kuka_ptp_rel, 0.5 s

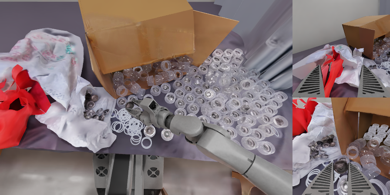R joints 22 -85 -126 -132 74 -16 8, 515 -60 98, 47 71 -53, 83 -56 -1, 42. L joints 148 12 -150 -167 -124 58 -17, 270 339 349, 93 2 -37, -9 -96 -28, 118. Camera 264 -147 690, 45 1 -89, 2 -100 -1

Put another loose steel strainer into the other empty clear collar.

R: PTP_REL {A1 -2.01, A2 2.58, A3 0.92, A4 17.51, A5 -2.51, A6 6.49, A7 14.24}
R: GRIP(38.3)
